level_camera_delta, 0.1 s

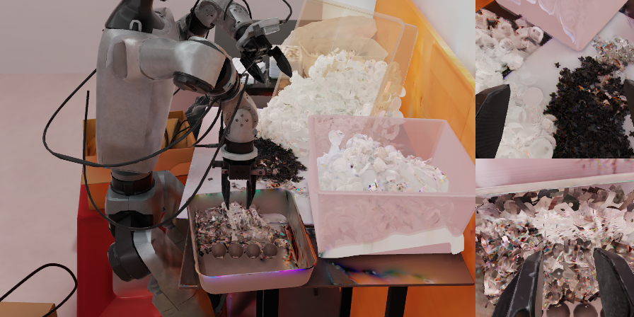R -2 651 1019, -3 100 -8, 100 4 3, 29. L 80 528 1333, 51 53 -68, -79 -2 -61, 70. Camera 698, 0 48 88, 100 0 0

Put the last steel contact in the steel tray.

R493471509506502505518 L500500500500500500501
